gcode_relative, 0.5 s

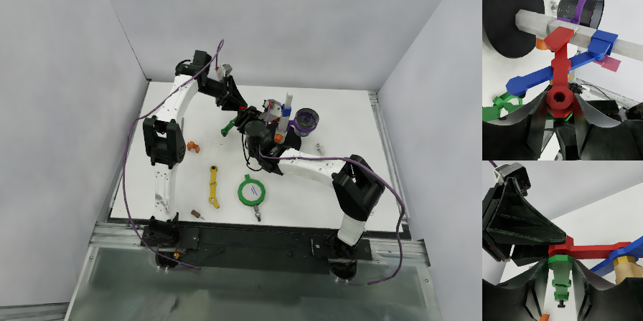R 401 61 231, 98 16 -10, 8 -83 -55, 28. L 441 74 229, 9 -87 -48, 3 -48 88, 29. Camera -159 42 930, 47 3 -88, 6 -100 0

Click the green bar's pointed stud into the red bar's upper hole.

T1 G91 G1 X4.5 Y-4.1 Z2.5 A0.8 B-0.5 C-1.3 S0.0
T2 G91 G1 X0.0 Y0.0 Z0.0 A0.0 B0.0 C0.0 S0.0
